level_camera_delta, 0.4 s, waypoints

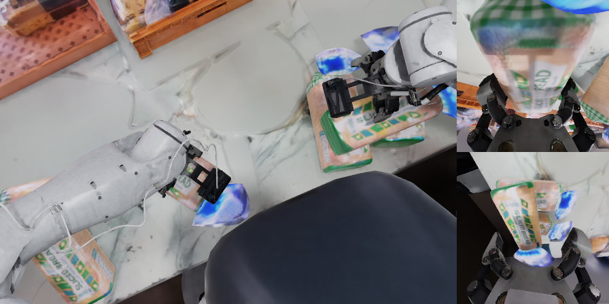R 290 782 258, -4 100 4, -23 -5 97, 120. L -118 904 110, 1 100 0, -54 1 -84, 111. Camera 1072, 0 99 17, 100 0 0

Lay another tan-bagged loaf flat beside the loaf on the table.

R518518464503484488500 L530500520501540502468
